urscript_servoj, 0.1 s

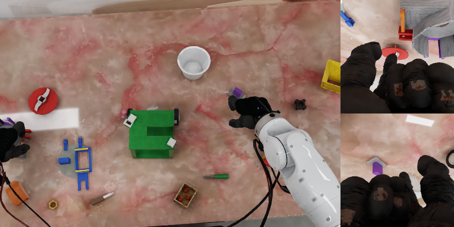R joints -89 -46 71 -99 -41 6 23, 468 -237 91, 8 63 -77, -97 24 10, 30, tips 10 -125 199, 7 -169 198, 8 -122 129, 21 -120 123, 32 -118 111. L joints 100 -32 -76 -92 30 -2 1, 450 358 88, 21 -61 -77, 94 33 0, 20, tips -5 126 187, -7 162 189, -1 122 126, 9 123 120, 18 125 100. Camera 79 -20 1214, 34 -3 -94, -9 -100 0
servoj([-1.5489, -0.8039, 1.2417, -1.7328, -0.7127, 0.1052, 0.4083]) # right
rq_move(177) # right
set_thumb([0.010, -0.125, 0.199]) # right
set_index([0.007, -0.169, 0.198]) # right
set_middle([0.008, -0.122, 0.129]) # right
set_ring([0.021, -0.120, 0.123]) # right
set_little([0.032, -0.118, 0.111]) # right
servoj([1.7530, -0.5514, -1.3182, -1.6000, 0.5312, -0.0432, 0.0230]) # left
rq_move(200) # left
set_thumb([-0.005, 0.126, 0.187]) # left
set_index([-0.007, 0.162, 0.189]) # left
set_middle([-0.001, 0.122, 0.126]) # left
set_ring([0.009, 0.123, 0.120]) # left
set_little([0.018, 0.125, 0.100]) # left

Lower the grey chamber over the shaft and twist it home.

servoj([-1.8159, -0.7146, 1.4388, -1.7369, -0.5926, 0.0281, 0.2052]) # right
rq_move(179) # right
servoj([1.8201, -0.4553, -1.3624, -1.5918, 0.5457, -0.0153, 0.0180]) # left
rq_move(206) # left
